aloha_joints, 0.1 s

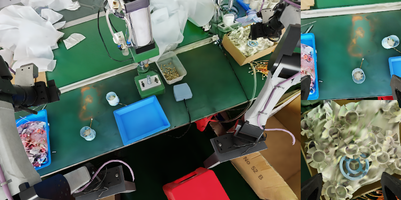R joints -37 115 98 -47 -12 -22, 411 -573 145, 46 -9 -88, -21 -98 -1, 66. L joints 12 74 92 -79 5 11, 275 353 312, 49 1 -87, -1 -100 -1, 90. Camera -110 30 809, 46 -3 -89, -26 -96 -10
[0.207, 1.291, 1.599, -1.379, 0.092, 0.197, 1.00, -0.639, 2.014, 1.703, -0.819, -0.202, -0.377, 0.74]

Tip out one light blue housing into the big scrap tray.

[0.207, 1.291, 1.599, -1.379, 0.092, 0.197, 1.00, -0.636, 1.993, 1.707, -0.821, -0.201, -0.374, 0.74]
